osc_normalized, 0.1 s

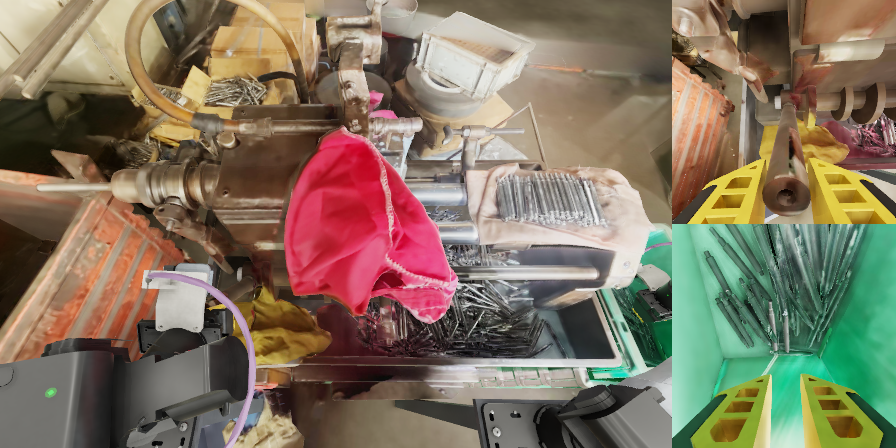R 219 -746 -226, -18 -19 -96, 16 -97 16, 18. L 149 191 82, 67 3 -74, -1 -100 -5, 26. Camera 48 1 539, 48 1 -88, 1 -100 -1

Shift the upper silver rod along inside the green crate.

[-0.004, 0.017, -0.050, 0.012, -0.004, 0.004, 0.65, 0.000, 0.000, 0.000, 0.000, 0.000, 0.000, 1.00]
